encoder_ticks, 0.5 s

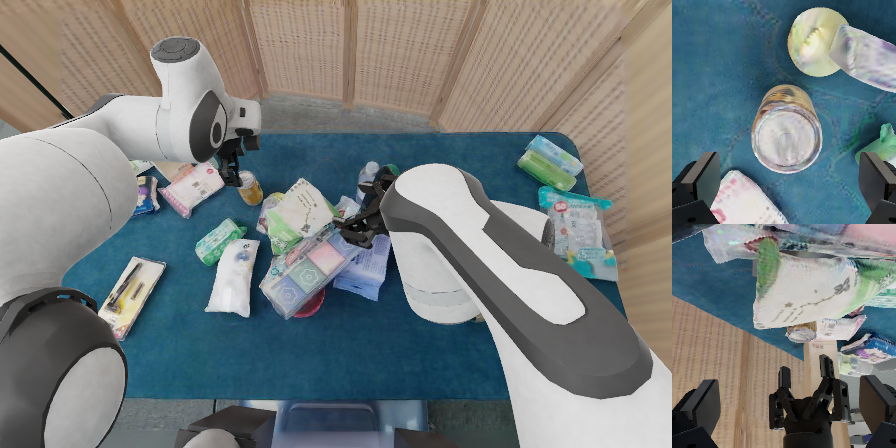R joints 26 -7 -3 -140 84 152 25, 506 20 279, 37 68 -63, -88 48 0, 75. L joints 7 21 -3 -109 1 130 37, 624 291 159, 0 0 -100, -98 -19 0, 75. Camera 244 12 848, 36 5 -93, 12 -99 -1
2344,1963,2018,456,3007,3774,2338,75,2126,2290,2010,806,2063,3530,2469,75

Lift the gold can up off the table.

2367,2012,2039,506,3157,3782,2233,75,2126,2289,2009,806,2063,3530,2469,75
